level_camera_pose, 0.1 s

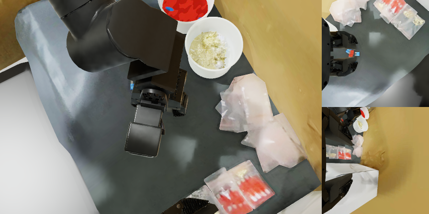R 104 708 11, 68 56 47, 57 0 -82, 82. L -2 946 245, 0 100 0, -98 0 20, 24. Camera 985, 0 97 25, 100 0 0
R526677253568556547557500418082 L500736311500600500402500520024

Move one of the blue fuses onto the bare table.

L499739312500600500402500520022
